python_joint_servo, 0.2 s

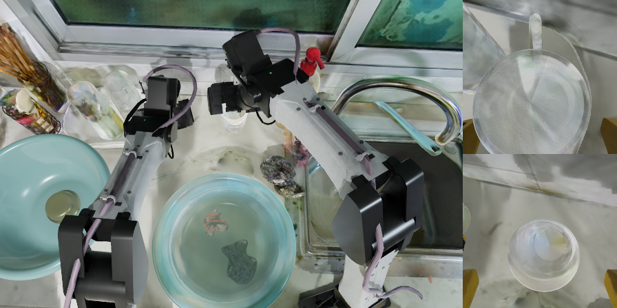R joints 12 117 104 -49 2 19, 497 -130 148, 47 7 -88, -9 -99 -13, 93. L joints -22 132 105 -27 -14 -17, 557 53 72, 63 2 -77, 0 -100 -3, 86. Camera 140 0 754, 35 -12 -93, -29 -96 1
right.servo_j([0.205, 2.046, 1.819, -0.856, 0.032, 0.326])
right.gripper.move(0.093)
left.servo_j([-0.388, 2.301, 1.837, -0.465, -0.252, -0.293])
left.gripper.move(0.086)

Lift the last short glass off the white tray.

right.servo_j([0.187, 1.783, 1.471, -0.534, -0.169, 0.642])
right.gripper.move(0.094)
left.servo_j([-0.365, 2.354, 1.915, -0.455, -0.227, -0.283])
